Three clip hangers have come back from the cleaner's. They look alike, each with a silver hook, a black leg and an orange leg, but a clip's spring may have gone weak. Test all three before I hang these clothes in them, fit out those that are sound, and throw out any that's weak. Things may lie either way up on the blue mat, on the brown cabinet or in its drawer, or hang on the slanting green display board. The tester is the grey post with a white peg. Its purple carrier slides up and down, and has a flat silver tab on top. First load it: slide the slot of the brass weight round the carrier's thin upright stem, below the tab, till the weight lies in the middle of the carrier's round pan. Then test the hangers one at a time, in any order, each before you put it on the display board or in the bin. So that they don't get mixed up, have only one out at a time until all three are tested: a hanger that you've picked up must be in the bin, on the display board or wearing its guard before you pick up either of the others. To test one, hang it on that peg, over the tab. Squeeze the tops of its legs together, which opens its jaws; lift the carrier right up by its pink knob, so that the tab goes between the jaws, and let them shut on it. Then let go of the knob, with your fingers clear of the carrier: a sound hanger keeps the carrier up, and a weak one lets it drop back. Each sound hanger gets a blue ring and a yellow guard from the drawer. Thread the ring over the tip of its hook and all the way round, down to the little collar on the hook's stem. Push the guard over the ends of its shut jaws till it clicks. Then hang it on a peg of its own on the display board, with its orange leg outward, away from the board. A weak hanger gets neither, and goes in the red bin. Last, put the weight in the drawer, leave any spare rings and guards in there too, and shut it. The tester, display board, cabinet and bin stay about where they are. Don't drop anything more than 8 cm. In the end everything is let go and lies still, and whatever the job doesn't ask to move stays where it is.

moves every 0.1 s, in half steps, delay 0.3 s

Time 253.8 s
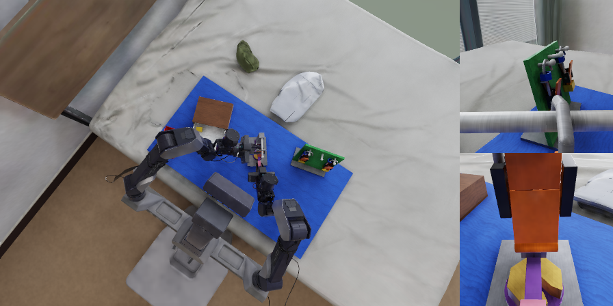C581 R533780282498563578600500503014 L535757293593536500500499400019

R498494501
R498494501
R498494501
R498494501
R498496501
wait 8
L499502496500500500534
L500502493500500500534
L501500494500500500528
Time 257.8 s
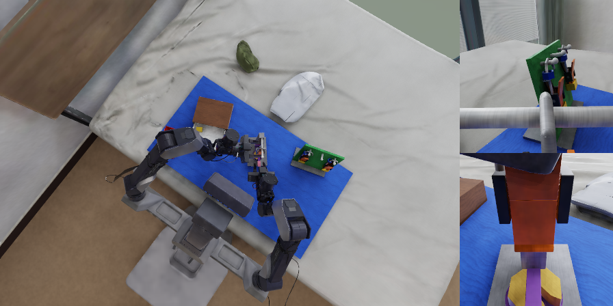C581 R533779283498561579600500502038 L535757294593537501501500400052

R501510494
R501510494
R501508494
R502494479
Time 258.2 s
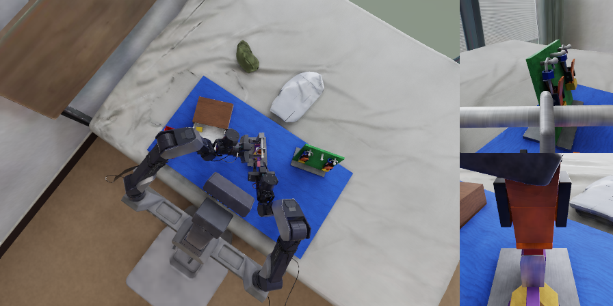C581 R533778283499560580600500502039 L535757294593537501501500400052

R503482462
R502472450
R505466451
R505470451
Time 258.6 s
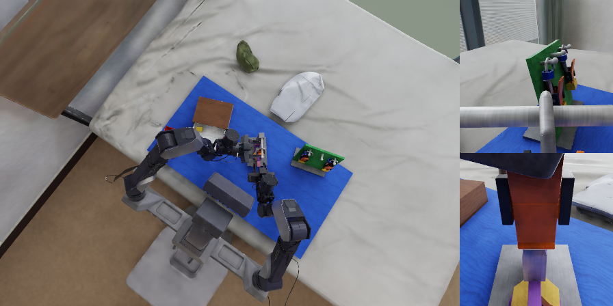C581 R532778282498561579600500502039 L534757294593537501501500400052

R505472451
R505484468
R504496485
R504504495
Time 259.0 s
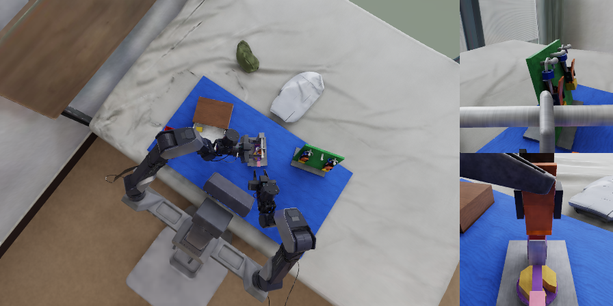C581 R532772272498561579600500503039 L534757294593537501501500400052

R504508495
R504508495
R503508493
R503508493
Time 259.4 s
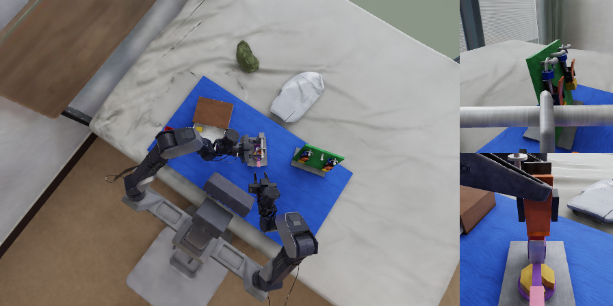C581 R532770270498561579600501503039 L534757294593537501501500400052

R503508493
R504508495
R504508495
R504508495
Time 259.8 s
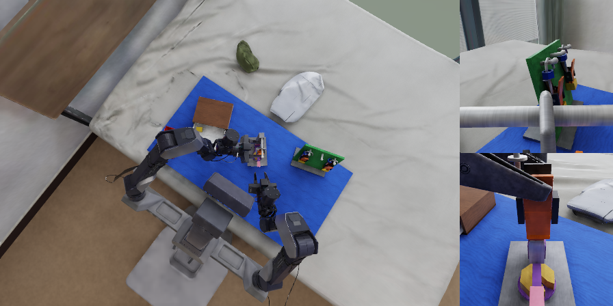C581 R532770270498561579600501503040 L534757294593537501501500400052

R502506496
R502506496
R502506496
R504506495
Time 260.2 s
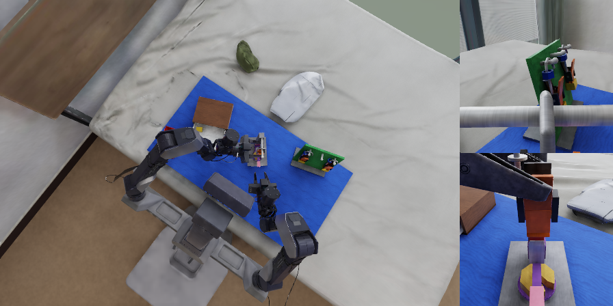C581 R532770270498561579600501503040 L534757294593537501501500400052

R504506495
R504506495
R504506495
R504506495
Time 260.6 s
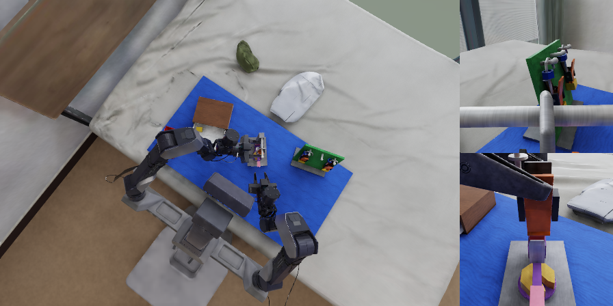C581 R532770270497561579600501503040 L534757294593537501501500400052

R502506496
R503504498
R503504498
R503504498
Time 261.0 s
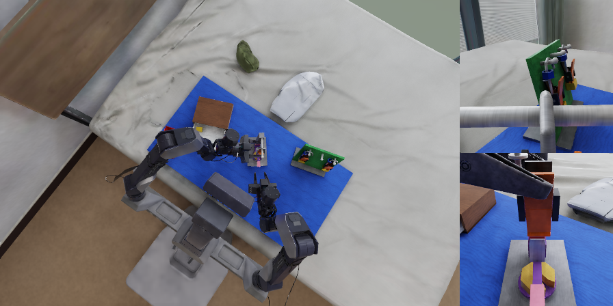C581 R532770269497561579600501503040 L534757294593537501501500400052

R503504498
R503504498
R503504498
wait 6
R502500474500500500521 L501498497488500501460
R503500447500500500521 L501496497476500500460
R527480430494508499512 L500496500483500500462
R552460428493518500500 L502494503497500499481
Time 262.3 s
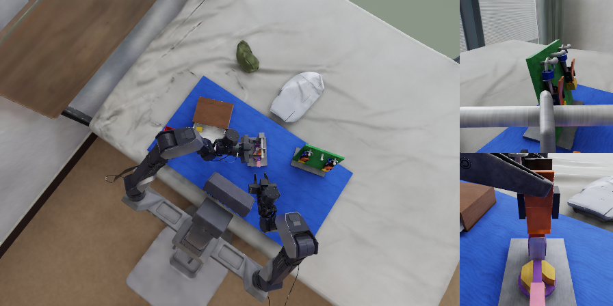C581 R532770268497562579600500503044 L534757294593537501501498400045

R576426438496526501500 L501494504500500500483
R591416442496530501500 L501496504500500500483
R598404445500534500500 L501494504502498499483
R600400448502536499500 L501490504
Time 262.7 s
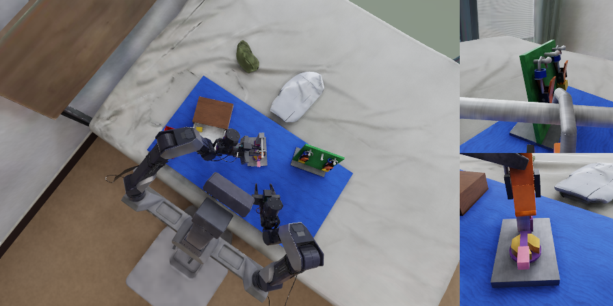C581 R536769257501566575600501498060 L534758292593537496500489401018

R593406448502532499500 L501492502
R588410452503530501500 L501492502
R572428460504526499500 L502492503
R559440469503520498500 L502492503
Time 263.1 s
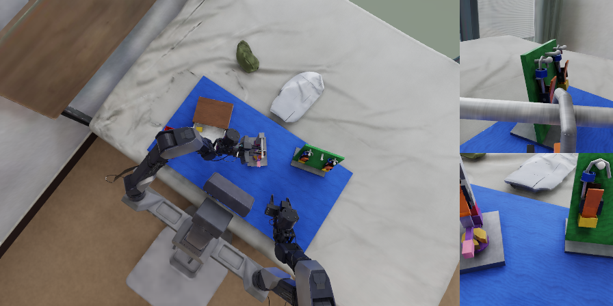C581 R554755242516573566597500477060 L534758292593537497501489401018

R531466486503510498500 L501492502
R516480499503506498500 L501492504
R507492503 L501492504
R505492504 L501492502
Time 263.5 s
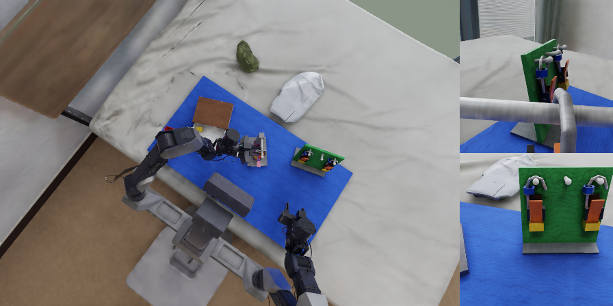C581 R565745234525574563593500463060 L534758292593538497501489401018

R504494502 L501492502
R504494502 L501492504
R504494502 L501492504
R504494502 L501492502
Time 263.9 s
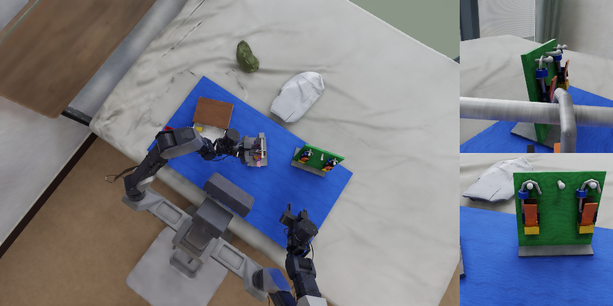C581 R566744234526574563593500462060 L534758292593538497501489401018

R504494502 L501492502
R504494502 L501492502
R504494502 L502492503
R502496503 L502492503
L499494503
L499494503
L501494502
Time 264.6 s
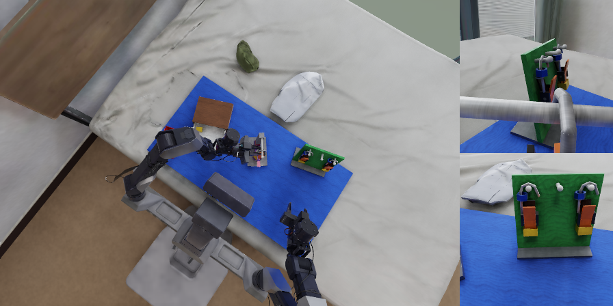C581 R567743234526573563592500462060 L534758292593538497501489401018

L502494503
L502494503
L502484499
L501472497
L503472476
L503478452
L503490430
L501502424
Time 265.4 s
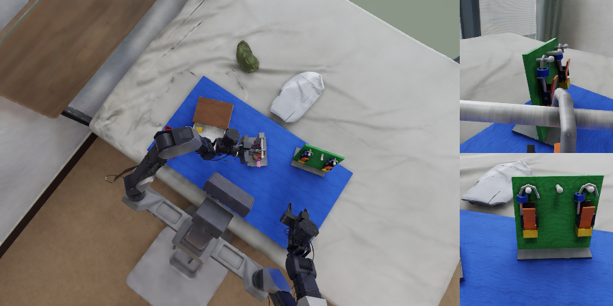C581 R567743234527573563592500461060 L534756292592538498502490401018

L488500426496500505490
L470500428495498511490
L424512475490490528490
L388512521488482540490
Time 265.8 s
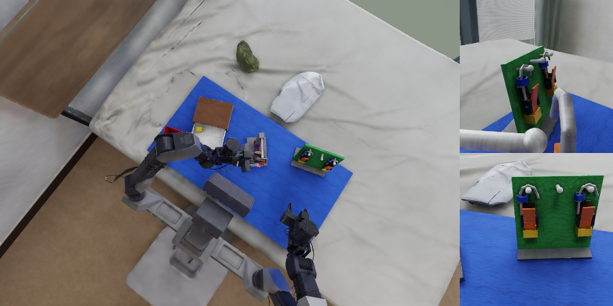C581 R567743234527573563592500461060 L534754281593538499503490401018

L368510552487474545490
L367508557486470543490
L369510556483468543490
L368512555482468541490
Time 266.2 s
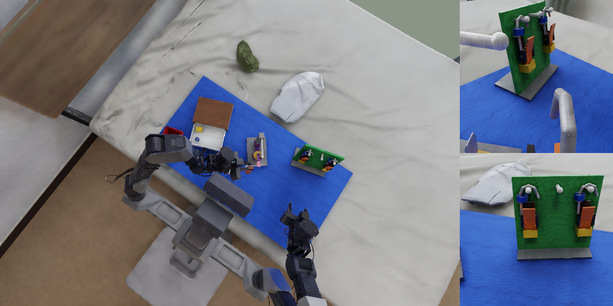C581 R567743234527573563592500461060 L518759276581558502514485402018

L368514555481466540490
L367514553480462541490
L369516554477460540490
L372516554476460536490
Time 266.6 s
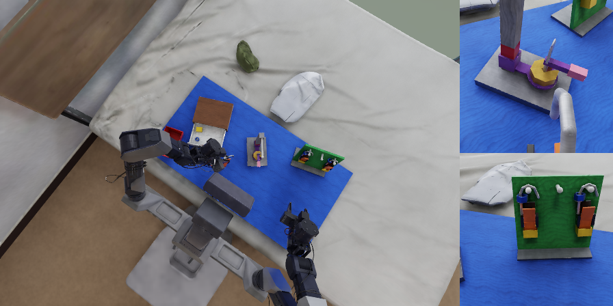C581 R567743234527573563592500461060 L492764286558581508539481410018

L372516557477456533490
L369518556475452534490
L368522555475450534490
L368524555474450533490
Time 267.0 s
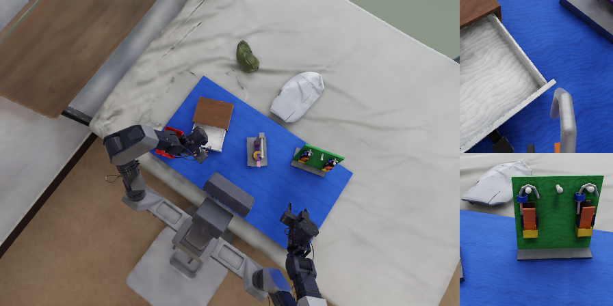C581 R567743234527573563592500461060 L465769295531595503566481427018

L370526551473450531490
L371526550472448529490
L396522540477458523490
L419518531483466517490
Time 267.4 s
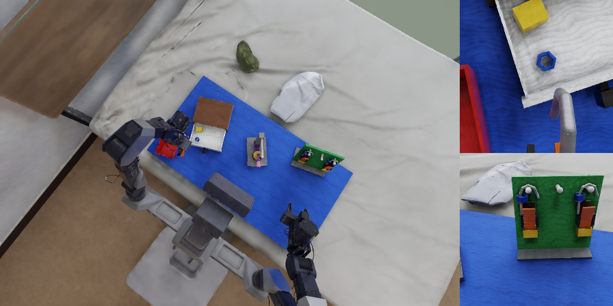C581 R567743234527573563592500461060 L440773304510599492588487455018

L458510517491482508490
L484504509497494502490
L497502502
hold
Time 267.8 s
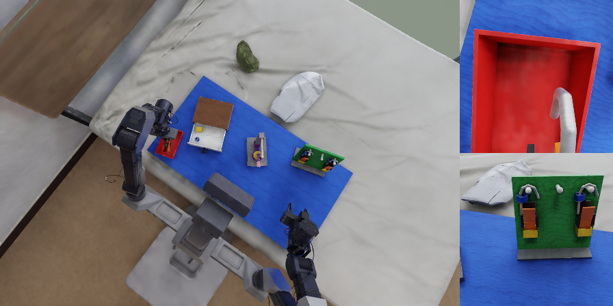C581 R567743234527573563592500461060 L422776311500598479598496480018

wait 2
L501522502
L500546500
L497564492
L495568486495500503490
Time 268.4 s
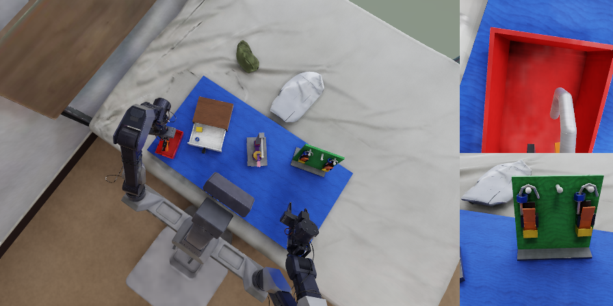C581 R567743234527573563592500461060 L421777312500598478598496482018

L496558488
L498550489
L496536491
L497530492
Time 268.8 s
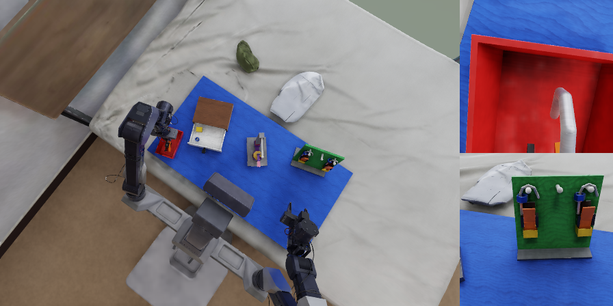C581 R567743234527573563592500461060 L421788312500598480598496481018

L498516494
L498508494
L498506494
L498506494
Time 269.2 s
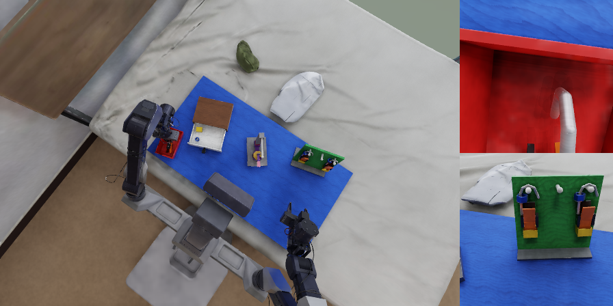C581 R567743234527573563592500461060 L421794312500598479598496481018

L498506494
L498506494
L498504494
L498504494
L498506494
L498506494
L498504494
L498504494
L498504494
L498504494497500499529
L498504494497500499529
L498504494498500501523
L500500500500500500505
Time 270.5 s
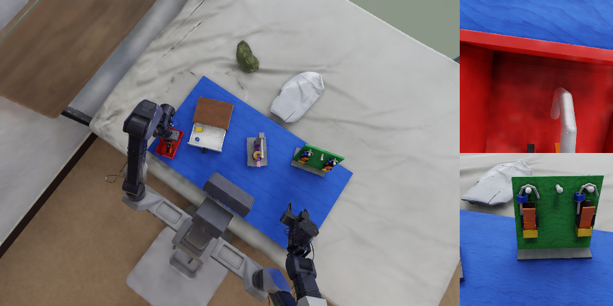C581 R567743234527573563592500461060 L421794312500598479598496481020

hold
hold
L499496503
L499496503
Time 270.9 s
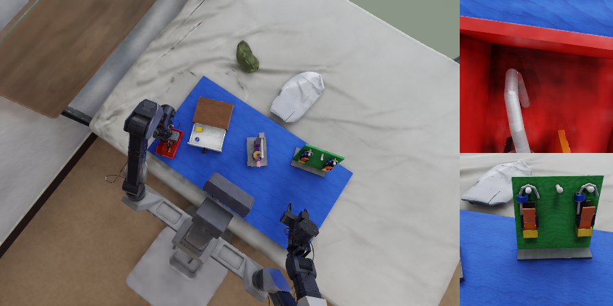C581 R567743234527573563592500461060 L420795311499598478598497481046

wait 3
L500472507
L502448513
L505420521
L504406519
L541424506513518491500
L580448496522534482500
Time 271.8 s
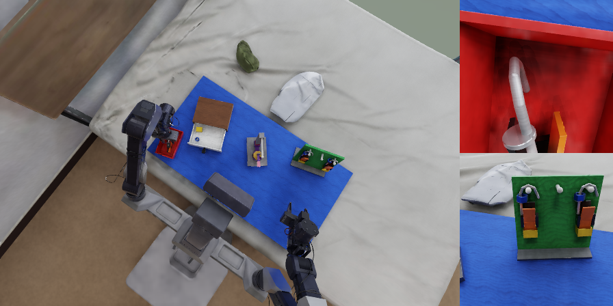C581 R567743234527573563592500461060 L420791310498597475598497481046

L617478480527550472500
L630498471527556469500
L638510464526558467500
L639514462525558466500
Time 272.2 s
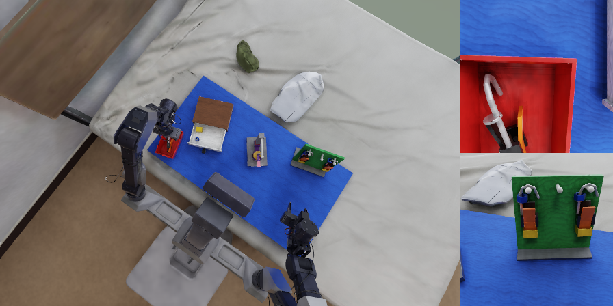C581 R567743234527573563592500461060 L430777312503599485594492467046

L640514460526556463500
L639516458526554463500
L637518456526554463500
L639520458526552463500
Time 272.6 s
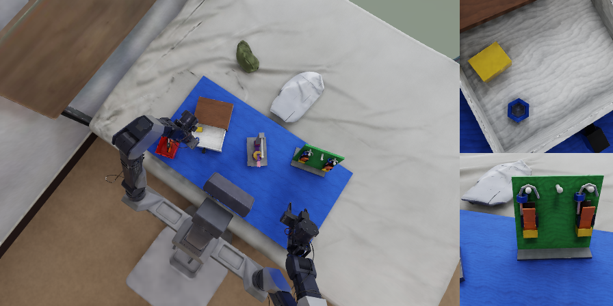C581 R567743234527573563592500461060 L453778308520598499575484436046

L639522458524548461500
L640522460526546460500
L635522460523544460500
L632522463522540458500
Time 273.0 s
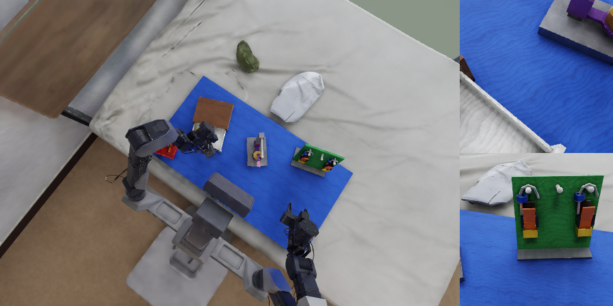C581 R567743234527573563592500461060 L485780301550586506537485408046

L602522469517530469500
L578522473511522478500
L542514483505512489500
L515506494502504496500
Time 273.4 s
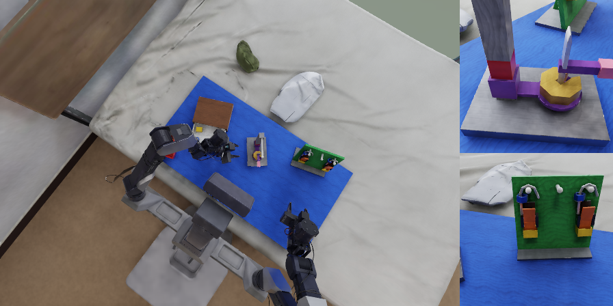C581 R567743234527573563592500461060 L511782295574567502506496400046

L502504499
hold
hold
L523506499500500500512
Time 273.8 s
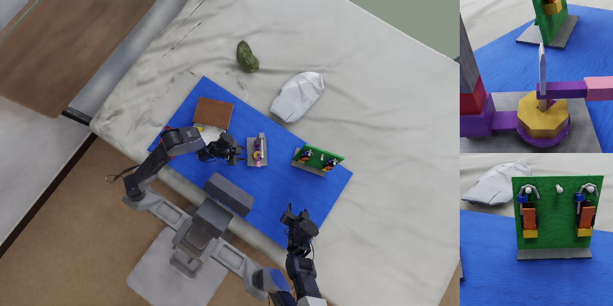C581 R567743234527573563592500461060 L518784293579562499499500400046

L544516497500502500512
L549522493500502500507
L542524493
L533522495
